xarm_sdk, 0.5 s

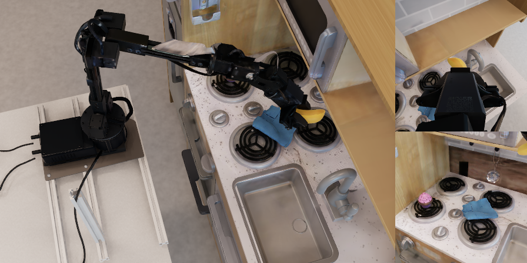R 394 -147 296, 63 -32 -70, -47 -88 -2, 26. Camera 81 -606 1148, 11 48 -87, 98 -22 0
arm.set_servo_cartesian([393.9, -146.9, 296.2, -178.3, -45.3, -29.2])
arm.set_gripper_position(443)

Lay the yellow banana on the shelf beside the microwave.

arm.set_servo_cartesian([440.6, -201.8, 300.1, -178.3, -47.2, -30.3])
arm.set_gripper_position(273)
